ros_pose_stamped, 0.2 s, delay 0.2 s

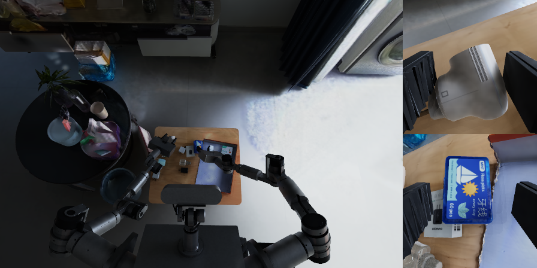R 506 -48 71, 59 43 -69, 8 -87 -48, 67. L 575 168 69, 68 -29 -67, -41 -91 -2, 56. Camera 63 -20 1529, 35 -1 -94, 2 -100 1
right_pose: {position: {x: 0.5057, y: -0.0475, z: 0.0714}, orientation: {x: -0.917, y: 0.042, z: -0.309, w: 0.247}}
right_gripper: {position: 0.0673}
left_pose: {position: {x: 0.5748, y: 0.1675, z: 0.0692}, orientation: {x: 0.893, y: -0.198, z: 0.397, w: 0.077}}
left_gripper: {position: 0.0564}

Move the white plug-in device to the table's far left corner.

right_pose: {position: {x: 0.5048, y: -0.0406, z: 0.0673}, orientation: {x: -0.913, y: 0.042, z: -0.326, w: 0.243}}
right_gripper: {position: 0.0653}
left_gripper: {position: 0.0160}
